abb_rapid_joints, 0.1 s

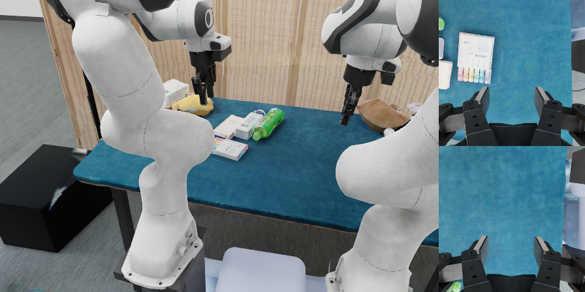R joints 6 -28 7 -153 10 125 54, 367 -147 270, 1 8 -100, -100 3 -1, 50. L joints -1 -26 7 -152 -3 124 54, 377 272 263, -1 -10 -99, -100 5 1, 50. Camera -574 -76 753, 79 26 -56, 31 -95 0
T_ROB_R: MoveAbsJ [6.4,-28.4,7.4,-152.6,9.5,125.5,54.2], vmax, fine, tool0;
T_ROB_R: g_MoveTo 50.1;
T_ROB_L: MoveAbsJ [-1.1,-26.5,6.9,-151.5,-2.8,123.8,54.4], vmax, fine, tool0;
T_ROB_L: g_MoveTo 50.3;

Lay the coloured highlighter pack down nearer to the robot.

T_ROB_R: MoveAbsJ [7.9,-23.6,9.4,-151.6,12.0,129.9,56.8], vmax, fine, tool0;
T_ROB_R: g_MoveTo 50.0;
T_ROB_L: MoveAbsJ [-1.7,-21.5,9.0,-150.2,-4.9,127.0,57.9], vmax, fine, tool0;
T_ROB_L: g_MoveTo 50.0;
